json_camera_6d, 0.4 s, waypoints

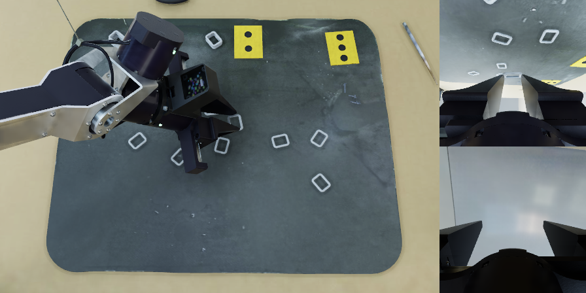R 356 -46 580, 18 -93 32, -98 -12 19, 88. L 15 -36 703, 71 12 69, -17 -92 34, 24. Camera 706, -1 -35 -94
{"right": {"position": [0.356, -0.046, 0.580], "rotation": [0.137, 0.342, 0.930, -0.975, -0.119, 0.187], "gripper": 0.088}, "left": {"position": [0.015, -0.036, 0.703], "rotation": [-0.682, 0.363, 0.635, -0.172, -0.923, 0.343], "gripper": 0.024}}

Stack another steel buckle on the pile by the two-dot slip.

{"right": {"position": [0.356, -0.046, 0.580], "rotation": [0.137, 0.342, 0.930, -0.975, -0.119, 0.187], "gripper": 0.088}, "left": {"position": [-0.007, -0.129, 0.753], "rotation": [-0.564, 0.631, 0.533, -0.583, -0.761, 0.285], "gripper": 0.018}}
